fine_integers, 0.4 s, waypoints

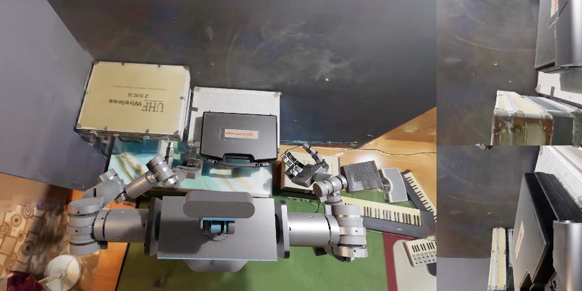R 386 -405 303, 77 56 31, 22 -69 69, 119, tips -103 -16 160, -179 -143 144, -158 -167 142, -51 -80 43, -35 -101 42. L 383 184 336, 95 3 32, 23 -76 -61, 143, tips -105 15 159, -185 169 130, -162 192 132, -47 84 41, -28 104 41. Camera -13 3 1482, 34 0 -94, 2 -100 1
38567,-40485,30330,13265,11614,24150,11920,-10282,-1607,16005,-17869,-14322,14356,-15796,-16706,14207,-5076,-7966,4345,-3455,-10113,4165,38308,18351,33597,-14688,5172,-20223,14282,-10543,1548,15897,-18542,16933,13025,-16243,19236,13241,-4662,8357,4079,-2845,10351,4081

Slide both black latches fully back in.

37289,-40110,28638,13393,11830,23534,11130,-10304,-1776,15959,-17549,-14053,14515,-15481,-16425,14381,-5088,-7972,4311,-3475,-10126,4120,37178,18052,31820,-14716,6104,-20302,13152,-10559,1845,15842,-18049,16462,13385,-15748,18728,13604,-4656,8356,4115,-2842,10353,4108
